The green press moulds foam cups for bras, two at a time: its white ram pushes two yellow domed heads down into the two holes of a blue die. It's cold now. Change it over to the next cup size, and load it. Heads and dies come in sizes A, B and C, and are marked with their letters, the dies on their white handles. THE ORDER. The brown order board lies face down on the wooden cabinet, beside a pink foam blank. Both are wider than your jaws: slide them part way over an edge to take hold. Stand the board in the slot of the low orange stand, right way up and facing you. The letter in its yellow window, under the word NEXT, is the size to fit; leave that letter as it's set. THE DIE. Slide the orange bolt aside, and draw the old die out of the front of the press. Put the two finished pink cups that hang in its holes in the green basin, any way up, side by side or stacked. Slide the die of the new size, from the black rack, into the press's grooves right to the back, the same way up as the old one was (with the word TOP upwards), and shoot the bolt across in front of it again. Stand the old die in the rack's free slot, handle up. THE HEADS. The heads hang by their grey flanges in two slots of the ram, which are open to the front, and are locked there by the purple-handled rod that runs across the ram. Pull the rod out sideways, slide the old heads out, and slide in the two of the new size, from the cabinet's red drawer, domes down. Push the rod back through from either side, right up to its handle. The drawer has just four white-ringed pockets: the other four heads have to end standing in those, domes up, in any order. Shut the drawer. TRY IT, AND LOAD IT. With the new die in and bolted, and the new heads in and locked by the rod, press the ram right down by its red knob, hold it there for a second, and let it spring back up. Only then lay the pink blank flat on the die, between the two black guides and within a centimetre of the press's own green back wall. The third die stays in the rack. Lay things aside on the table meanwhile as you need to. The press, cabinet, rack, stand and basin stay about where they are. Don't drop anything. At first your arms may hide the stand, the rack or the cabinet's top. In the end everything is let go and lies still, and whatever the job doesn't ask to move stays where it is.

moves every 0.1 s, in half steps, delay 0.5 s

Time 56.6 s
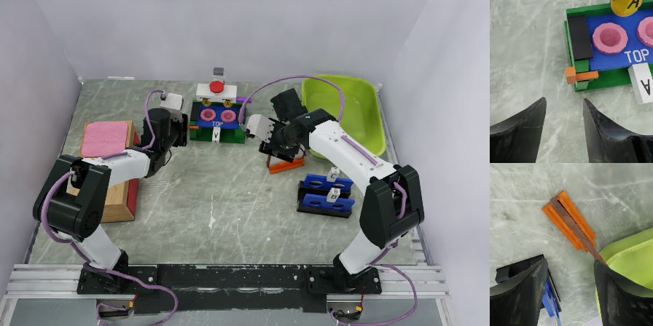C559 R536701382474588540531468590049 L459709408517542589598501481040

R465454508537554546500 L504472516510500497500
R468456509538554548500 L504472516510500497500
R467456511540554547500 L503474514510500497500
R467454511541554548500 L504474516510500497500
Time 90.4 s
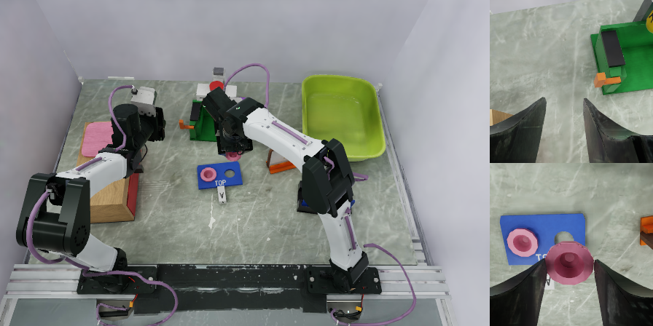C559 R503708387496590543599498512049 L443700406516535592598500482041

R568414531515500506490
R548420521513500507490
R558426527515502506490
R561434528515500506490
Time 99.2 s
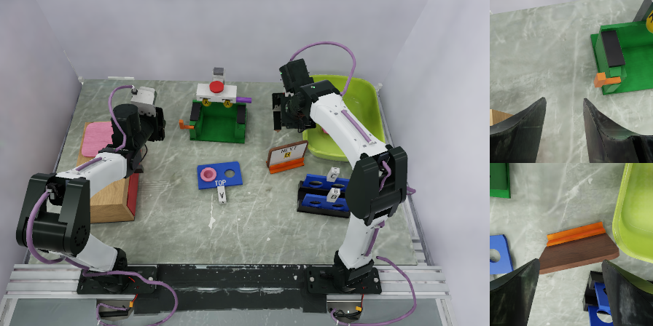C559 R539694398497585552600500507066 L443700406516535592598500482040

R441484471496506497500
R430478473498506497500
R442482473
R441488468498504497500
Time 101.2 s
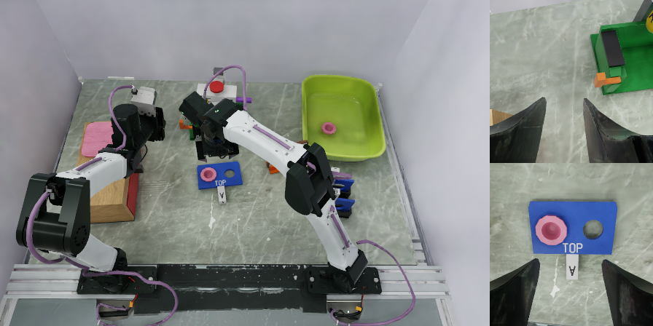C559 R489710380496592539599498516066 L443700406516535592598500482040

R489514504508506502500
R494518501506506499500
R497516499506504499500
R496510500506504499500
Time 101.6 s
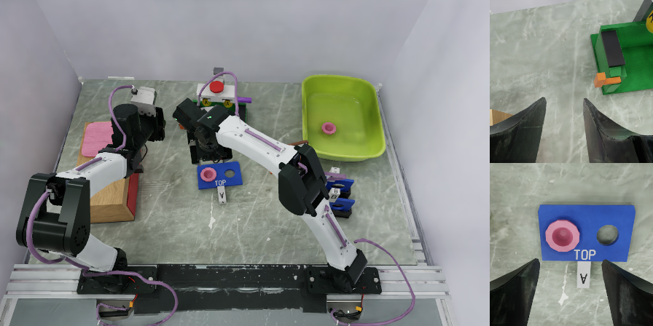C559 R484714380495592540599499516066 L443700406516535592598500482040

R498512497505504497500
R496510497505504497500
R499512498505504497500
R500510496505504497500
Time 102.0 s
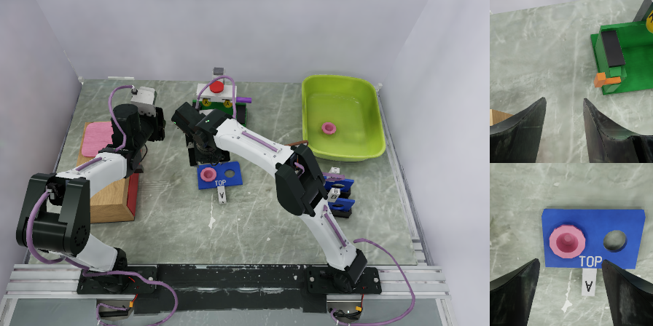C559 R483717381493591541599500515066 L443700406516535592598500482040

R502508495504504495500
R501502497504504495500
R499498498505504497500
R499498498505504497500
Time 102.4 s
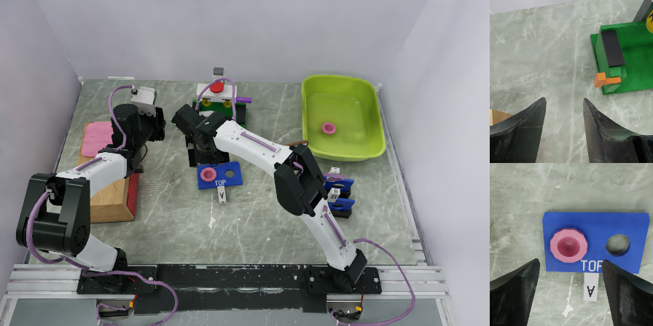C559 R482719381493591541599501515066 L443700406516535592598500482040

R499496498505504497500
R501496497505504497500
R501498497504504495500
R501498497504504495500
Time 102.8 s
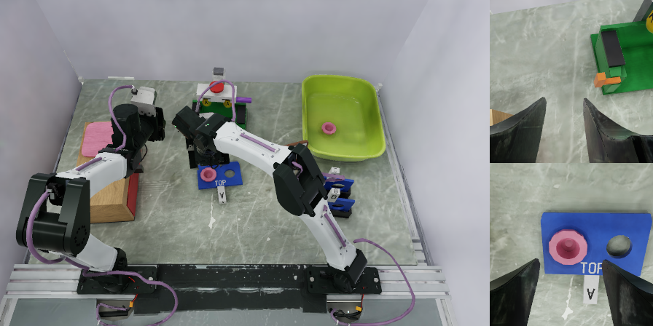C559 R482720381493591541599501515066 L443700406516535592598500482040

R502496495504504495500
R503496496504504495500
R503496496505504497500
R503496496505504497500
R500500496505504497500
R499502494505504497500
R496512493505504497500
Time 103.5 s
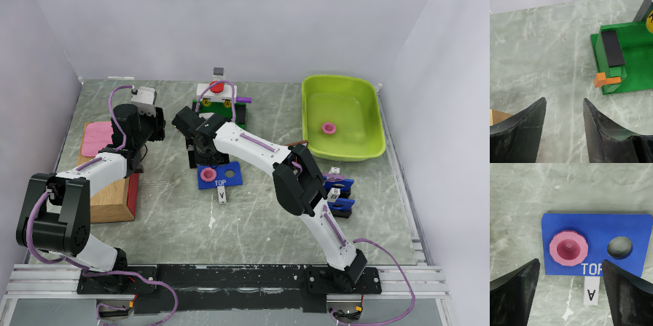C559 R482721381493591541599501515066 L443700406516535592598500482040

R495524491504504495500
R495530491504504495500
R496532493505506497500
R499532494505506497500
R501524497505506497500
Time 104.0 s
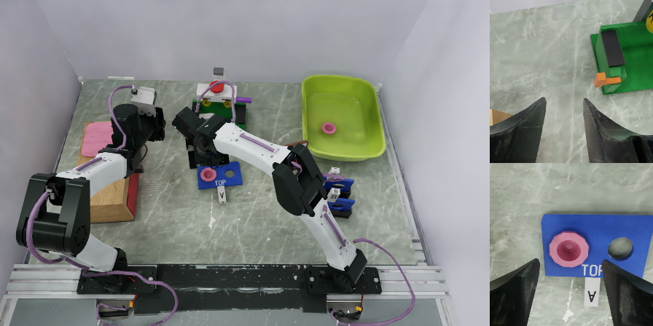C559 R482722381493591541599501515066 L443700406516535592598500482040

R497516499505504497500
R497514502505504497500
R499518498505504497500
R501518497504504495500
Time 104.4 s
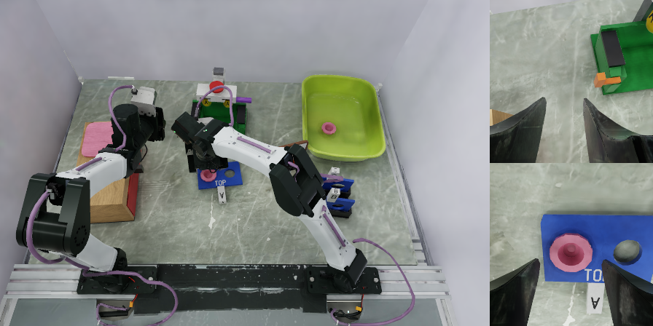C559 R482726380493591541599501515066 L443700406516535592598500482040

R503516496504504495500
R501512497504504495500
R501506497505504497500
R503504496504504495500
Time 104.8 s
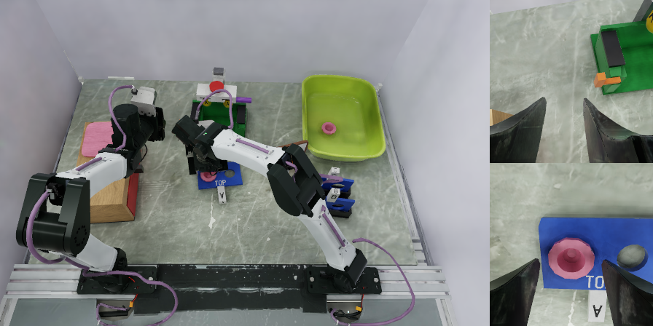C559 R481729380493591541599501515066 L443700406516535592598500482040

R504504495504504495500
R504504495504504495500
R504504495504504495500
R504504495504504495500
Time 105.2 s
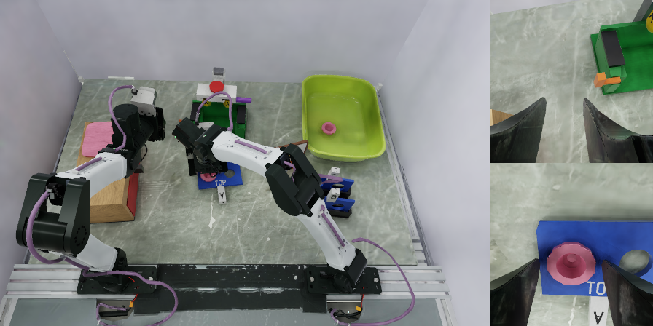C559 R481731380493591541599501515066 L443700406516535592598500482040

R504504495504504495500
R503504494503504496500
R503504494
R503502494
R503502494
R503502494
R503502494
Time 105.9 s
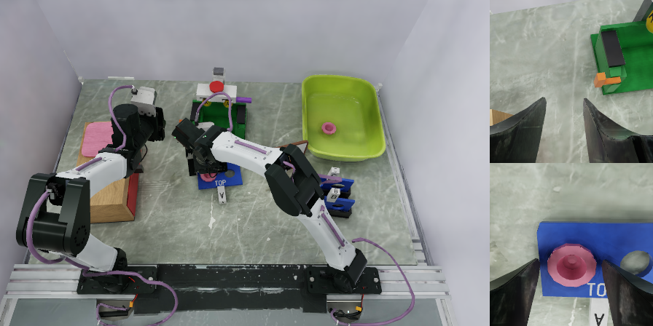C559 R481731380493590542599501515066 L443700406516535592598500482040

R503500494501504497472
R503496494501504497472
R502480492499502498480
R502462492499500498489
R501436490499500498490
R501410490499500498490
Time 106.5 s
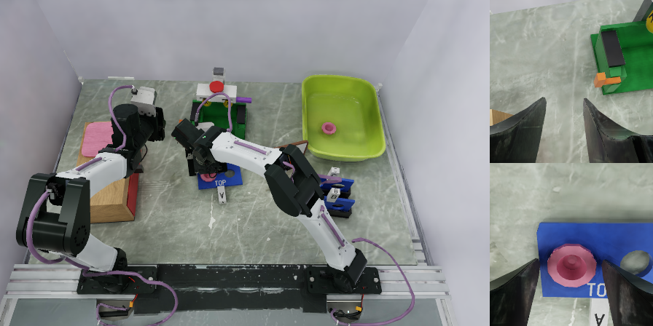C559 R481731380494590543599500514062 L443700406516535592598500482040

R499384494
R498368497
R511366496
R522366495
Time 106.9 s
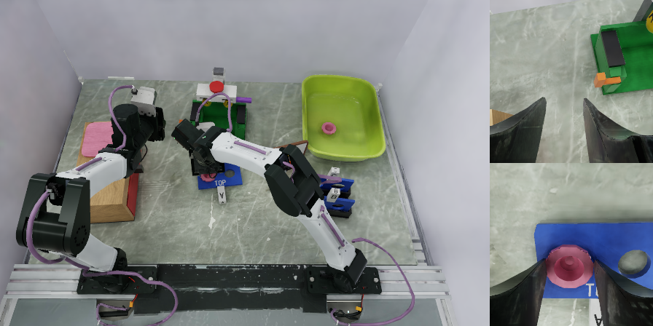C559 R482731380495590543599499513050 L443700406516535592598500482040

R556380501501502497490
R584390508
R604408515502504495490
R614406524506504499490
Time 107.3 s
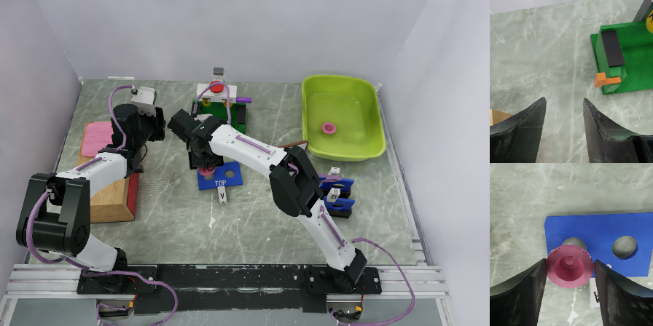C559 R480719381495590543599500513050 L443700406516535592598500482040

R610408526510502501490
R575422516509498504490
R564430521512496505490
R567440527512496505490
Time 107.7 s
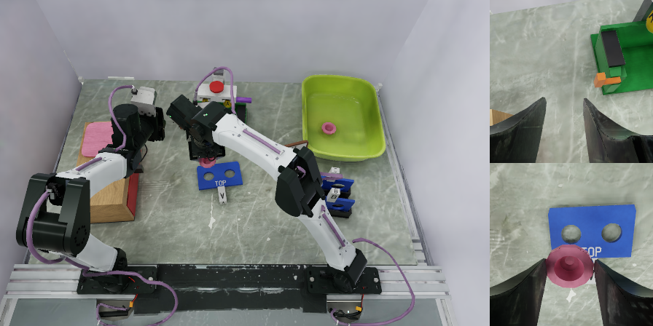C559 R484707381496590543599499512050 L443700406516535592598500482040

R581444526511498503490
R563442522512498505490
R567440529514498508490
R568446528514496508490
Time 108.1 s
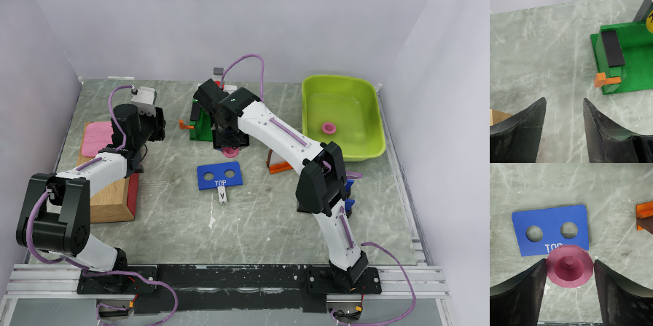C559 R500699385500590544600497506050 L443700406516535592598500482040

R580454529514496508490
R557454524512496509490
R562452530514496508490
R563454531516496507490
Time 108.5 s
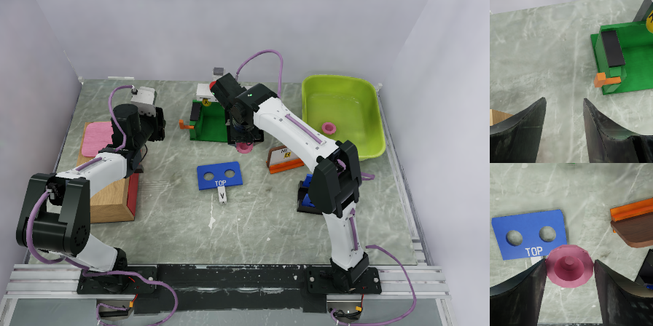C559 R511698388502589545600495504050 L443700406516535592598500482040

R576460529516494507490
R558458523514494508490
R562454530516496507490
R561454532516496507490
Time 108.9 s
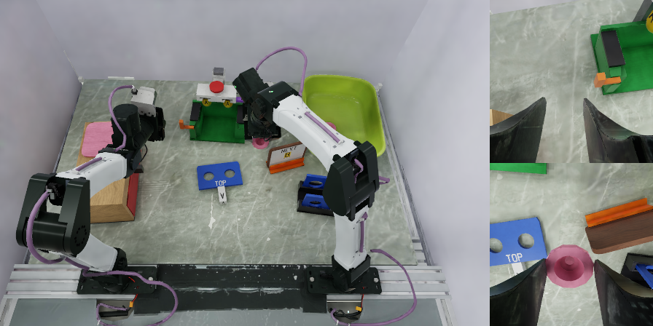C559 R523696391504589546600495502050 L443700406516535592598500482040

R572460531516494507490
R557460524515494506490
R563458527517494506490
R565456530517494506490
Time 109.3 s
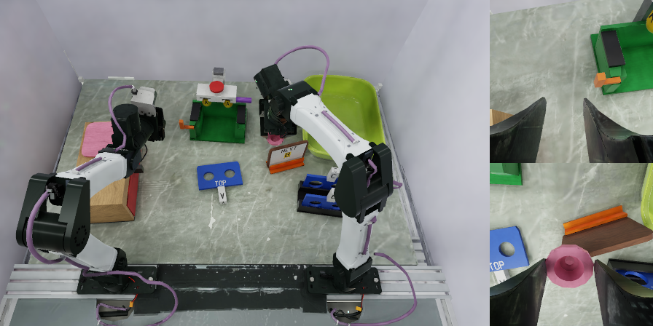C559 R534696395504588548600495499050 L443700406516535592598500482040

R573458533517494506490
R554458527516494505490
R561466528516494505490
R561474528515494506490
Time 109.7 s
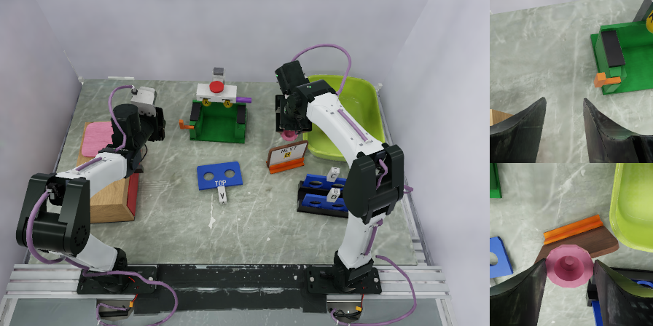C559 R546696399506587550600496496050 L443700406516535592598500482040

R569478530515494506490
R574490534514494504490
R575502536514496504490
R568514536511494503490
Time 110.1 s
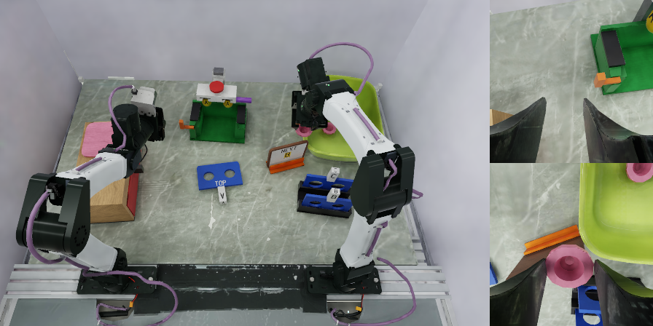C559 R556696402506586551600497494050 L443700406516535592598500482040

R542506530509492504490
R538518531506490503490
R541534532504492503490
R547548531501492502490
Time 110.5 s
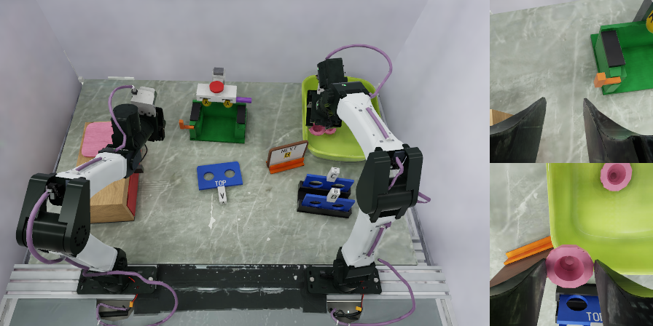C559 R568699405506585552600498492050 L443700406516535592598500482040

R548562528499494503490
R545566528499494503490
R527544524502494503490
R510540522502492503490
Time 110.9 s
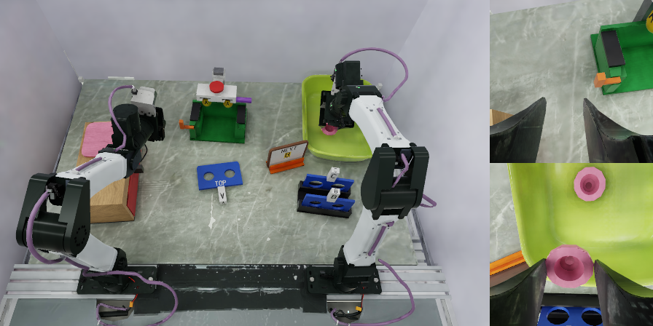C559 R577702408507584553600498490050 L443700406516535592598500482040

R502536520504492503490
R496534518504492503490
R497536515501492502490
R497530515501492502490
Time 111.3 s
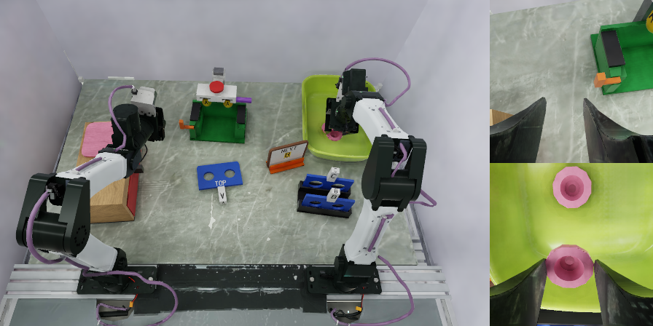C559 R585714409507587549599498489050 L443700406516535592598500482040

R497522515502492503490
R496516514502492503490
R498512513502494503490
R497508511504494503490
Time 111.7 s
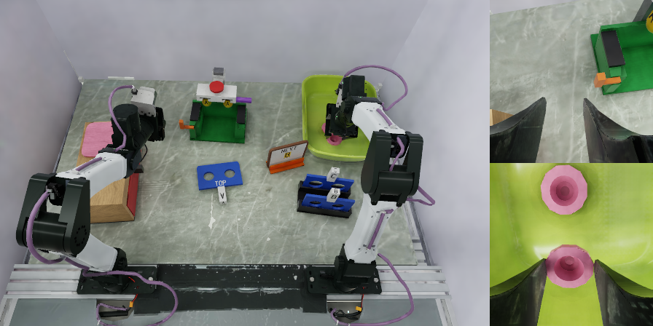C559 R586722410507588546599498489050 L443700406516535592598500482040

R497506511504494503490
R499508510504494503490
R499510510502494503490
R499508510501494502490
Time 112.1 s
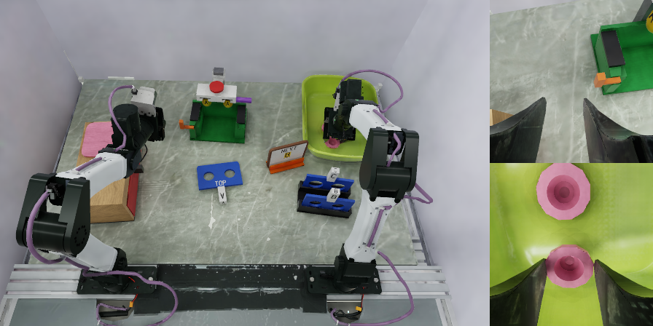C559 R586726411507589545599498490050 L443700406516535592598500482040

R498504508501494502490
R499498510504494503490
R499492510504494503490
R499492510504494503490
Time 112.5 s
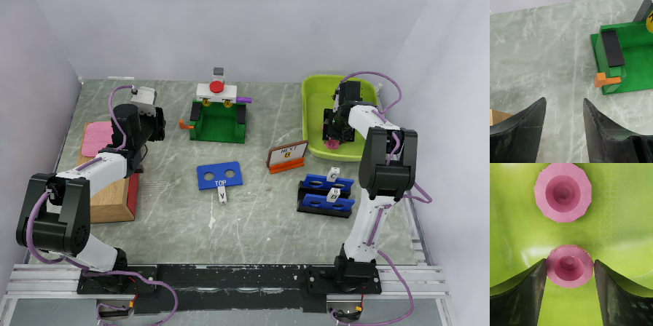C559 R586728411507589545599498490050 L443700406516535592598500482040

R499492510504494503490
R499492510504494503490
R499492510504494503490
R499492510504494503490
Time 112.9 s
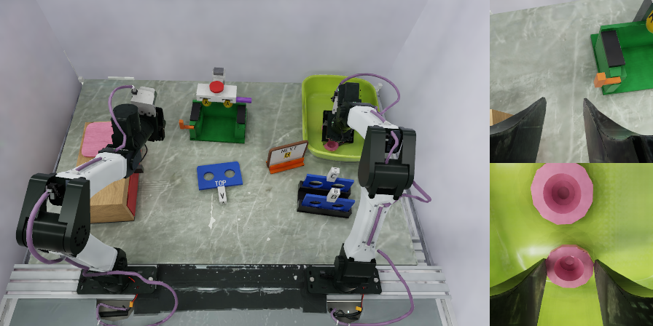C559 R586730411506590544599498490050 L443700406516535592598500482040

R499492510504496503490
R499492510
R500492509
R501492511
R503492510
R501486511504500500517
R500482509506500499517
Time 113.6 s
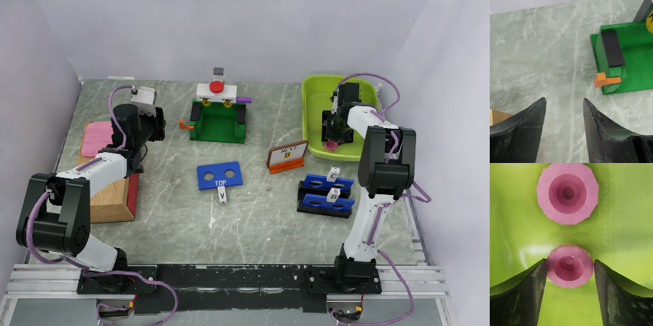C559 R585730411504590544600499492050 L443700406516535592598500482040

R500456509509500500515
R503432510513500499500
R505394509518500499500
R502356508522500499500
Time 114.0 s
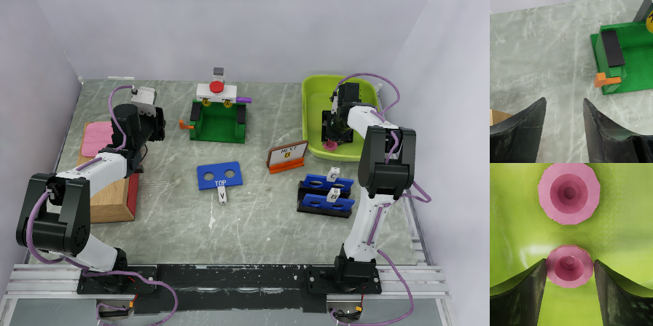C559 R585730411504590544600499493051 L443700406516535592598500482040

R499330498521500500500
R500356500518500499500
R498366485512502500500
R494386456498502501500
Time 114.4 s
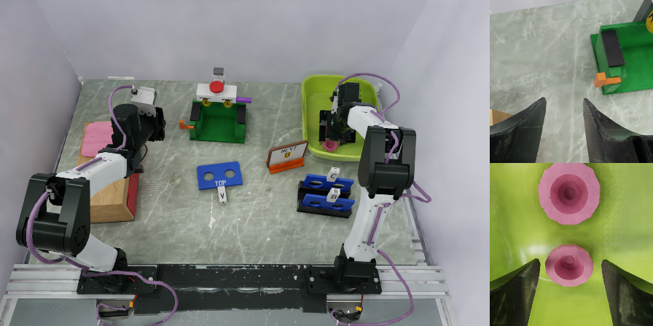C559 R585729411504590544600499493066 L443700406516535592598500482040

R490384432488504502500
R484374417485504502500
R480366406482504501500
R476386395480506502500
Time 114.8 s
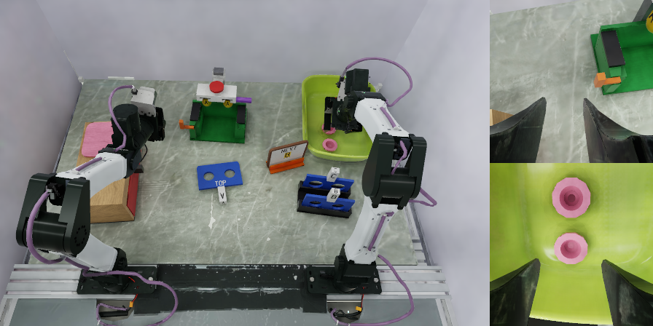C559 R585710412504585553600499493066 L443700406516535592598500482040

R474408387479506503500
R477434389480508502500
R479446388482508501500
R480452390487508501500
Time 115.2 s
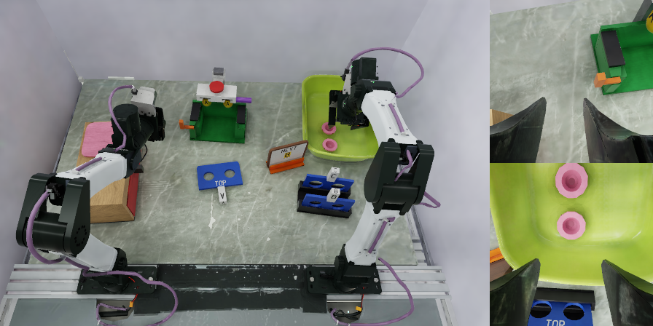C559 R585699406504588547600499493066 L443700406516535592598500482040

R479458384488508500500
R486472405490508499500
R486480405487508498500
R486484405487510498500
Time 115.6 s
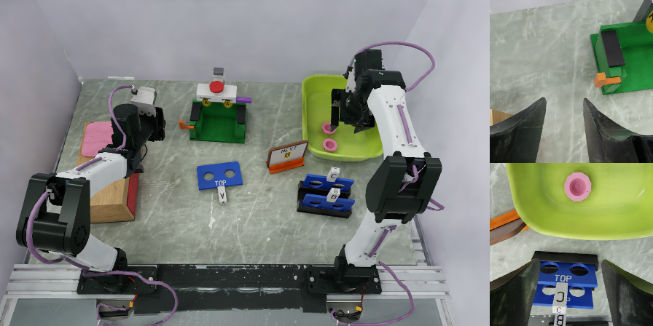C559 R581688392503592539600500492066 L443700406516535592598500482040

R483488391485510497500
R487484407487508498500
R489482406489508497484
R489488401485510497484
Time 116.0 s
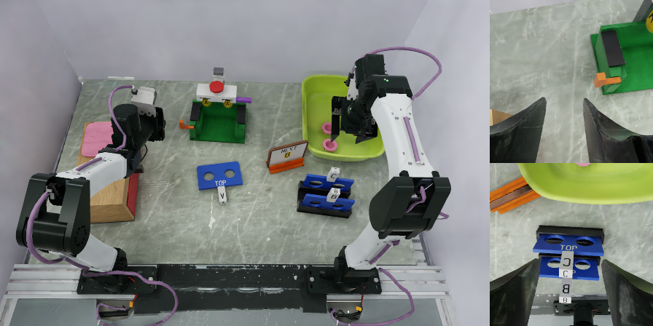C559 R578683381502593536600501492066 L443700406516535592598500482040

R486496393482510496489
R488504397476508497500
R494512412474508498500
R499518423471508498500
